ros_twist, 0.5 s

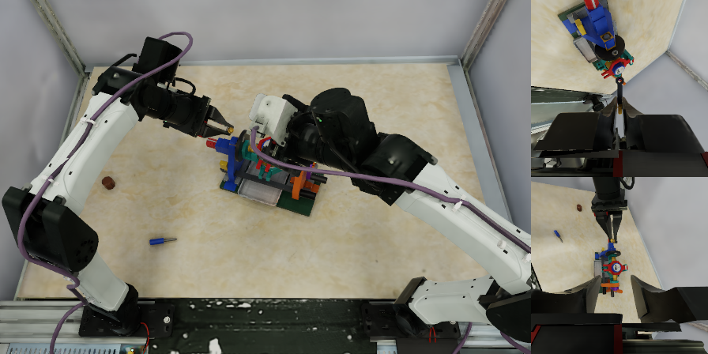R 263 -31 327, 55 70 -44, 82 -37 43, 60. L 337 80 256, 30 -50 -82, 77 -38 51, 9. Camera -167 -35 953, 49 4 -87, 1 -100 -4

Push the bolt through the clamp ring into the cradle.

right_twist: {linear: {x: 0.000, y: 0.001, z: 0.000}, angular: {x: 0.00, y: 0.00, z: 0.00}}
right_gripper: {position: 0.059}
left_twist: {linear: {x: -0.021, y: -0.073, z: 0.023}, angular: {x: -0.07, y: 0.06, z: -0.10}}
left_gripper: {position: 0.000}
